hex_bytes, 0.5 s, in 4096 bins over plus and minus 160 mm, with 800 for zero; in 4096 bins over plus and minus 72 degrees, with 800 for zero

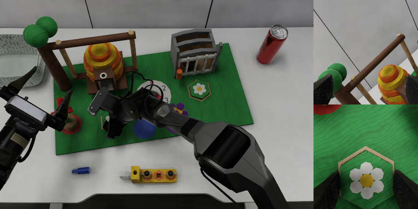R -134 860 340, -42 89 17, 36 -1 93, 59. L -234 600 320, 36 11 93, 77 53 -36, 80. Camera 889, 0 91 41, 100 0 0

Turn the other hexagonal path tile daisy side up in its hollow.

81181080A8077EB802D188008008008008008002EB
